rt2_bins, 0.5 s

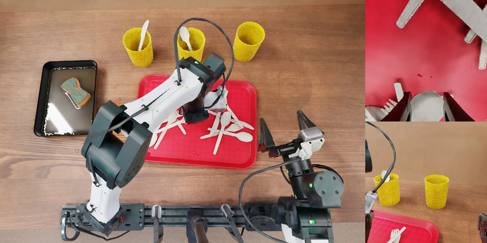R 234 -217 204, 98 18 2, 18 -98 -1, 95. L 297 -1 58, -7 1 -100, -96 -26 6, 30. Camera 55 30 790, 29 0 -96, -2 -100 -1

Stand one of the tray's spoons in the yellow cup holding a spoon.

0 128 128 128 128 128 128 0 128 128 128 127 128 129 255
